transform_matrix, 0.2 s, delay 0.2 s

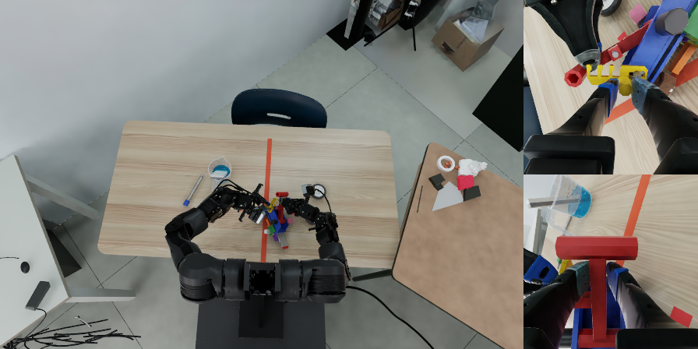R 313 -72 83, 50 75 -43, 25 -60 -76, 14. L 283 -9 102, 5 -75 -66, -67 47 -58, 11. Camera -41 -6 1324, 35 1 -94, 2 -100 -1
right matrix: 0.829 0.249 0.500 0.313 -0.275 -0.598 0.753 -0.072 0.487 -0.762 -0.427 0.083; gripper: 0.014
left matrix: -0.744 -0.667 0.047 0.283 -0.467 0.468 -0.750 -0.009 0.478 -0.580 -0.660 0.102; gripper: 0.011

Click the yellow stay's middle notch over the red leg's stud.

right matrix: 0.830 0.248 0.500 0.313 -0.275 -0.598 0.753 -0.072 0.486 -0.762 -0.428 0.083; gripper: 0.000
left matrix: -0.870 -0.494 0.007 0.284 -0.348 0.603 -0.718 -0.012 0.350 -0.627 -0.696 0.105; gripper: 0.000
